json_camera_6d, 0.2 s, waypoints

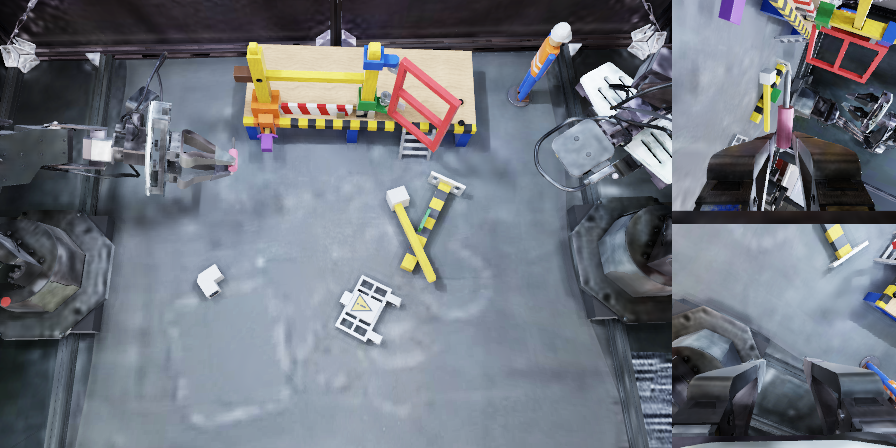R 336 -86 635, -1 30 95, -49 -83 26, 32. L -158 -86 705, 94 6 34, 31 -58 -75, 11. Camera 787, 0 -31 -95
{"right": {"position": [0.336, -0.086, 0.635], "rotation": [-0.874, 0.459, -0.157, -0.485, -0.835, 0.261], "gripper": 0.032}, "left": {"position": [-0.158, -0.086, 0.705], "rotation": [-0.152, -0.813, 0.563, 0.307, -0.580, -0.755], "gripper": 0.011}}

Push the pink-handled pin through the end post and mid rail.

{"right": {"position": [0.336, -0.086, 0.635], "rotation": [-0.870, 0.467, -0.161, -0.493, -0.830, 0.259], "gripper": 0.032}, "left": {"position": [-0.140, -0.112, 0.700], "rotation": [-0.036, -0.896, 0.443, 0.282, -0.435, -0.855], "gripper": 0.000}}
